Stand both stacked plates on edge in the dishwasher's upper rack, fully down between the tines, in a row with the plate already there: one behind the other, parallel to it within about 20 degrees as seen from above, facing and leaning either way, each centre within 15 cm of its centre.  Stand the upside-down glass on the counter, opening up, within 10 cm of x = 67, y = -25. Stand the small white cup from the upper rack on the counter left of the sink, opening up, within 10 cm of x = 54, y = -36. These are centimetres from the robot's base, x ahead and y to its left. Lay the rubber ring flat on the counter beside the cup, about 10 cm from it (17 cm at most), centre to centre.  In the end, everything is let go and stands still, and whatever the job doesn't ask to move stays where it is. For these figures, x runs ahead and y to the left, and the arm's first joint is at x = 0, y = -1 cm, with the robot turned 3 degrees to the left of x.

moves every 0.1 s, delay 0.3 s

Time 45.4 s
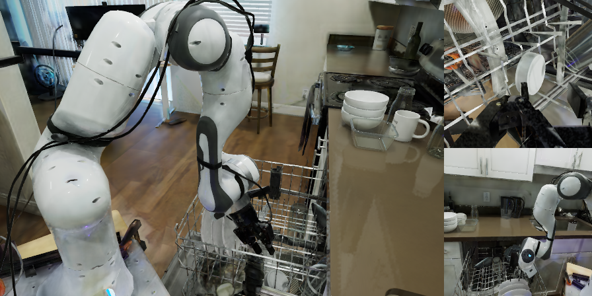C528 R533677406550581470564442450048e476517392

R499498499
R499498499
R500504497
R501511495
R503520493
R504528491
R505536491
R507541492
R510542494
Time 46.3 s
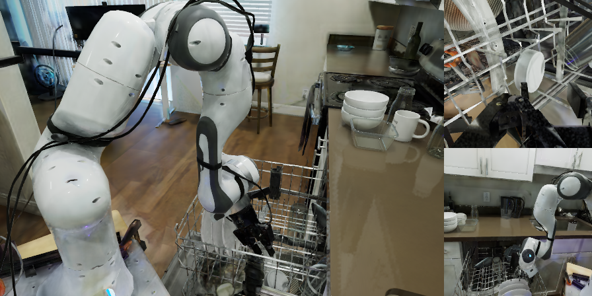C528 R532677404550581469565442451048e477518392

R512540496
R511533498
R512529500503500499500
R512525501503500498500
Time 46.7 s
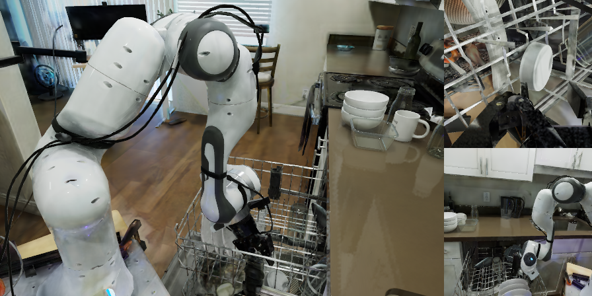C528 R532684400550581469565441452048e481522393

R512523501503500498500
R511521501
R510521501
R510521501
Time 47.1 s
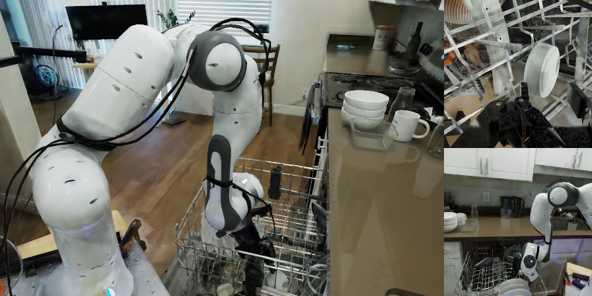C528 R534689399550581469565441452048e484527394

R510521501
R508520502
R507517502
R505515503
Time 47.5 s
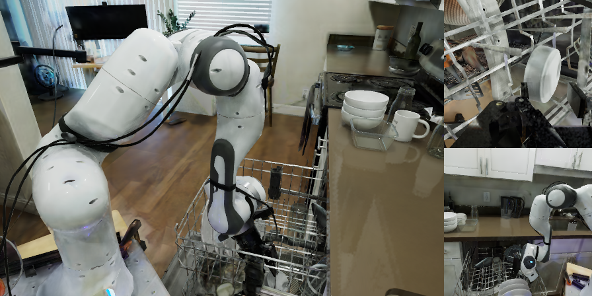C528 R536692398550581469565441452048e486529395

R505514503
R504513503
R504513503
R503512503
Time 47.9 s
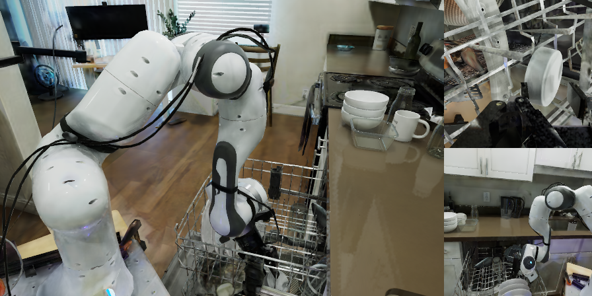C528 R537693398550581469564441452048e487531395

R502510502
R501506502
R502503502
R502501501
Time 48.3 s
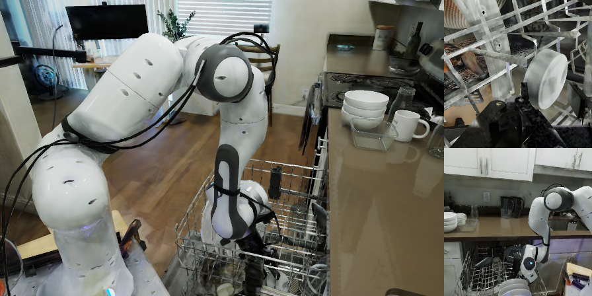C528 R537695398551581470564441451048e488532395

hold
R498498502
R498498502
R498498502
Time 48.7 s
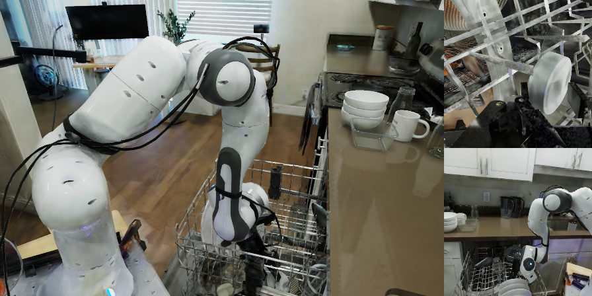C528 R538697398551581470564441450048e489534395

R498498502
R498498502
R500500500500500501494
R502502499500500501494
R503499498500500501490
R505496496500500501494
R506491495499500501489
R507487495499500500493
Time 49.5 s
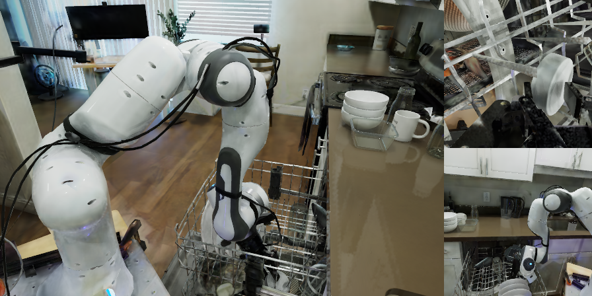C528 R538697399551581471564442450041e489534395

R506481495499500500465
R504477495499500500466
R499472496499500501468
R494468496499500501469
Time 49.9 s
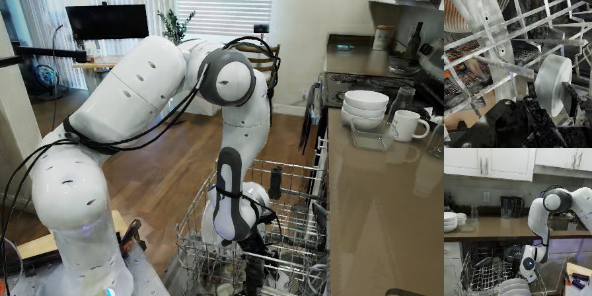C528 R539696399551581471564442449033e489533394

R487460499498500502471
R480454501498501502473
R477448506498501501473
R475444510498500501473
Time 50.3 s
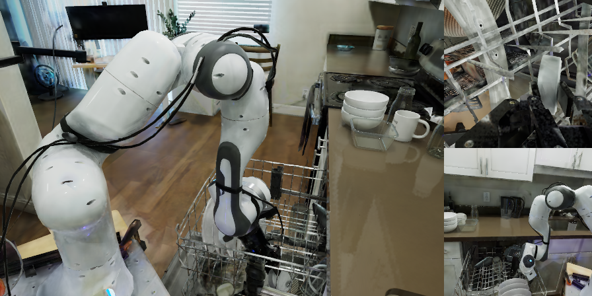C528 R540691400552581472564442450027e487529393

R478449509
R481455505
R486468499
R489479494
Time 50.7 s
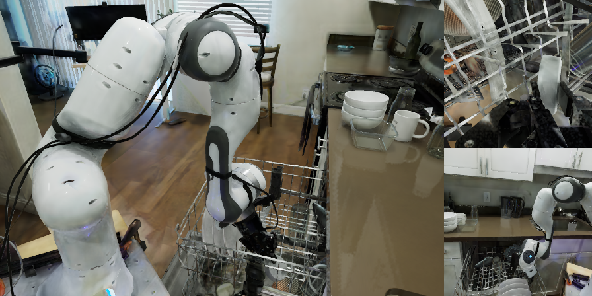C528 R536680404551581472564442450027e480520391

R491488492
R492492492
R494494493
R495493493
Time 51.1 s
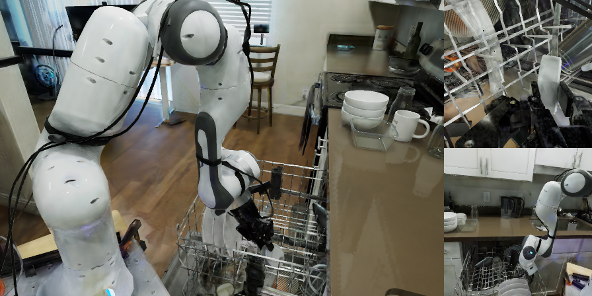C528 R533672406552581472564442450027e474514390

R496493495
R498494496
R499495497
R500498498
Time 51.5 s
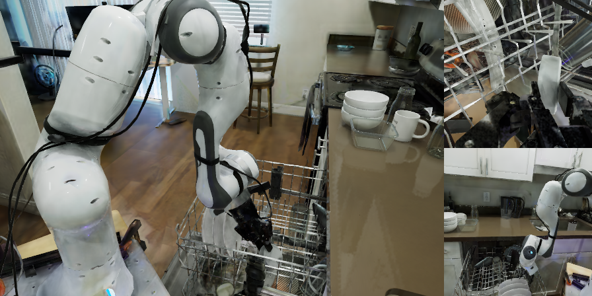C528 R532672405550581471565442450027e474513389

hold
hold
R501502499
R501502500
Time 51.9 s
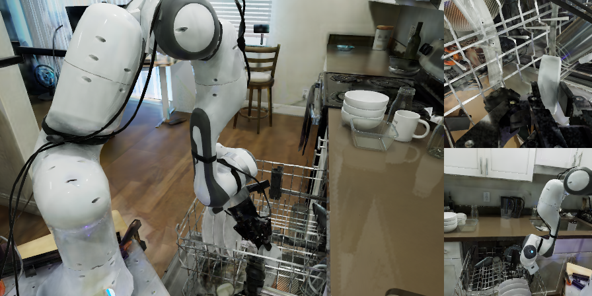C528 R531670405550581471565442451027e472512389

R501502500
R501502500
R501502500
R501502500
R501502500
R501502500
R501502500
R501502501
R501502501
R501502501
R501501501
R501501501
R502501502
R502500502
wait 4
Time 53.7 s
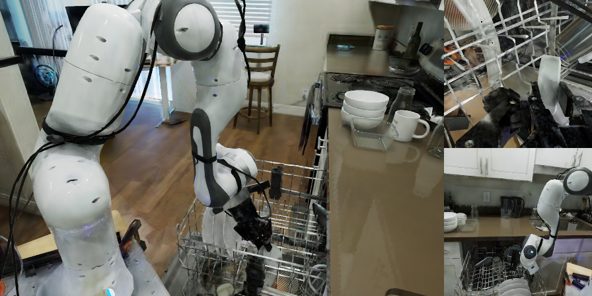C528 R532671404551581470565442451026e472512389

hold
R500490499502503498490
R501481498504505497490
R503459496507509493490
R505439494510513491490
R504422490512516489490
R501413487513518488490
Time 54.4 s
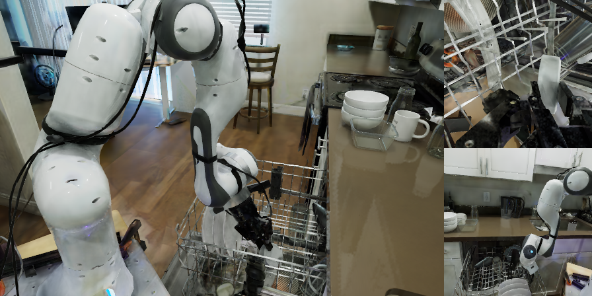C528 R532670405551581471563442449026e471511388

R497410484513518488490
R495411483513518488490
R494413483513518488490
R494415482512517488490
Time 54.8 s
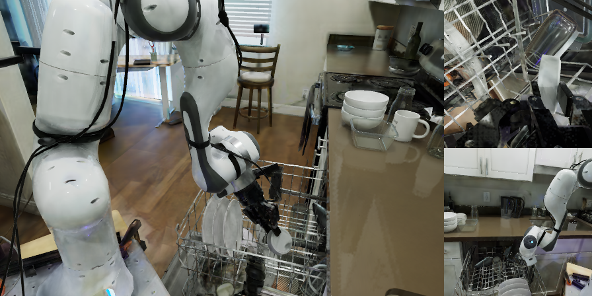C528 R537652405555579471549442435026e461503381

R492439484522530485490
R490462487532542481490
R488482489541552479490
R488494491546558478490
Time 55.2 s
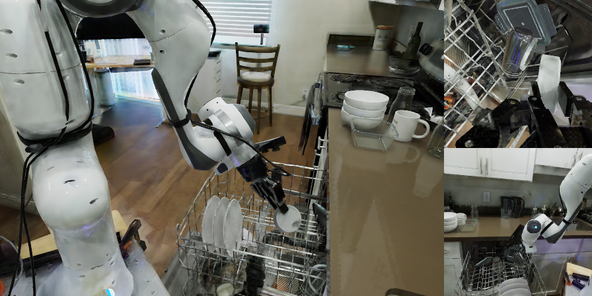C528 R540629403559576471528448419026e444494371

R491498493549561477490
R493497494550563476490
R499487485542551478490
R505476476534540480490
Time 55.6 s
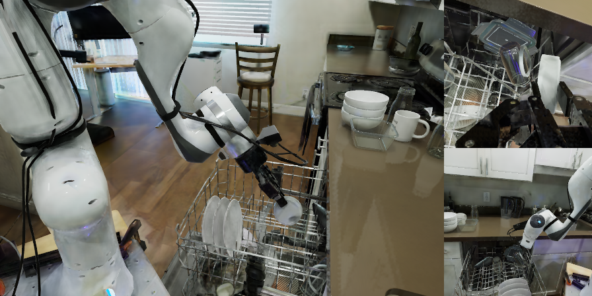C528 R538623401560575471478481404026e437493367

R510467468526530482490
R512461464521523482490
R511459463519520483490
R510460464519518483490
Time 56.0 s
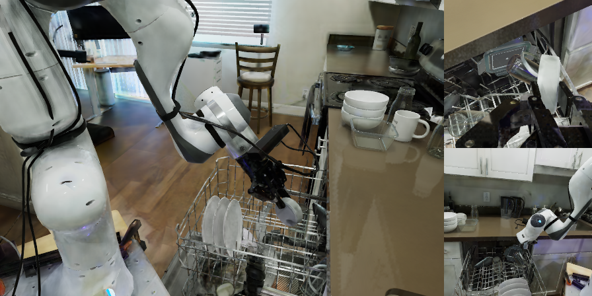C528 R540621398561574470436523427026e436492366

R510462466519517484490
R511464467519516484490
R515469468519516484490
R519473469519516484490
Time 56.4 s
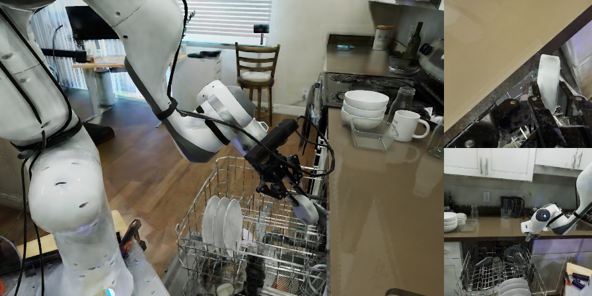C528 R546610388566568468428545448026e429492361

R526479471519516484490
R533483474519516484490
R527489483515511489490
R532497486514510490490
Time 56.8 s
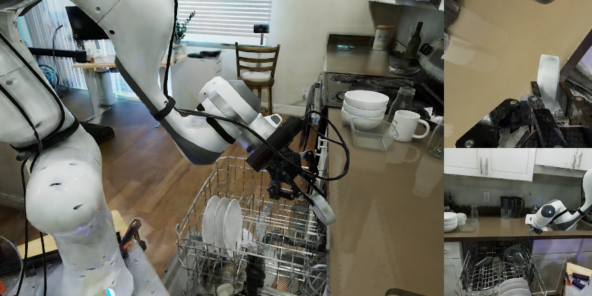C528 R552602378571562467429564469026e425492359

R538502487514511490490
R537504489513509491490
R542506488513510491490
R545507487513511490490
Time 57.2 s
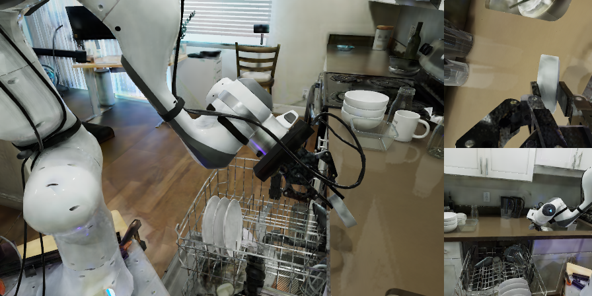C528 R559598371574557464436576487026e427492359

R543507488512510491490
R545509486512510491490
R547510485512510490490
R538509488510508492490
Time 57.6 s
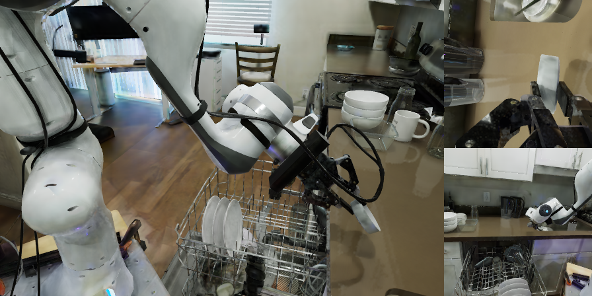C528 R570598367575554462443582503026e437492361

R536513489508507493490
R534516489507506494490
R531520489505504495490
R528524489504502497490
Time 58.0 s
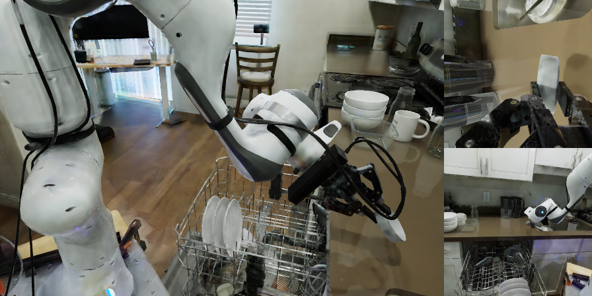C528 R581600363576551460451585517026e447495363

R523524491502501498490
R519522493
R514514496
R510507498
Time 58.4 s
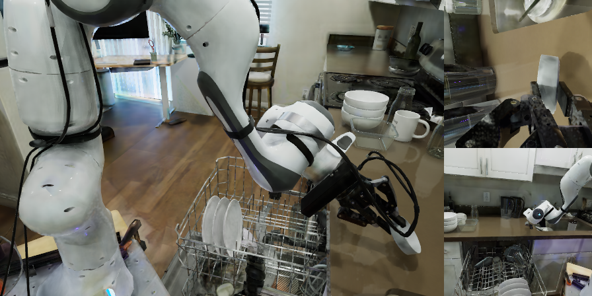C528 R588606360576550458455586522026e456497365

R505506500502499498514
R501507501502499498508
R499508501501499499508
R497509501501500500508
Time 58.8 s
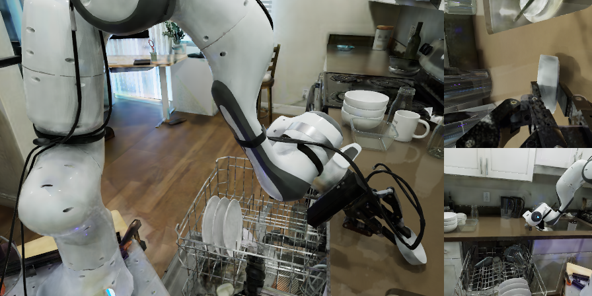C528 R591611359576550458455586523026e462500366

R496509501501500500507
R495509502501500499505
R495508502
R495508503
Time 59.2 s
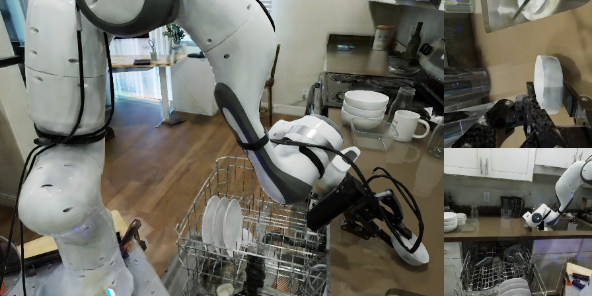C528 R591613359576550459455586523038e463501367

R494508503
R494507504
R494505503
R494503503
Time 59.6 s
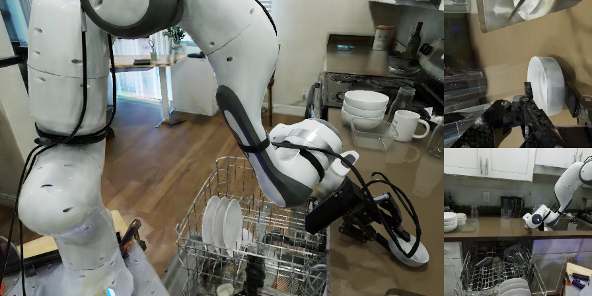C528 R591615359576551459455586524040e464501367

R495501502
R495500502
R495499502
R495499502
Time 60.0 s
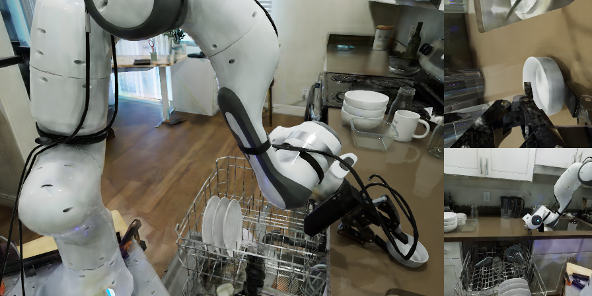C528 R590617359576551459455586524040e465502367

R496499501
R496498501
R496498500
R497498500
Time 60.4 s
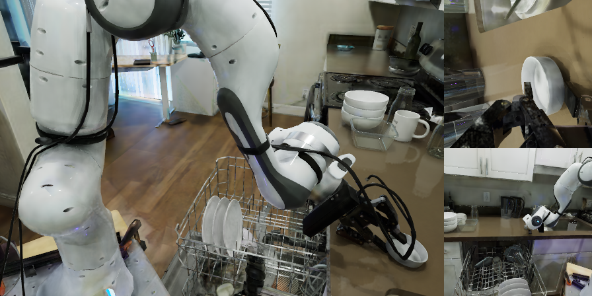C528 R590617360576550459456587523040e465502367

R491497503
R486496506
R476492512
R468489517
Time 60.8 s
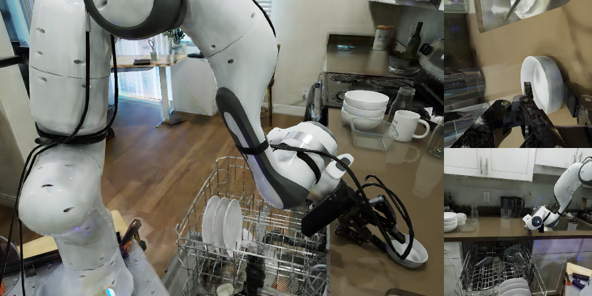C528 R589617360577550459456587523040e464501367

R461484520
R457481520501503500500
R456480519501503500500
R455484520503506500488
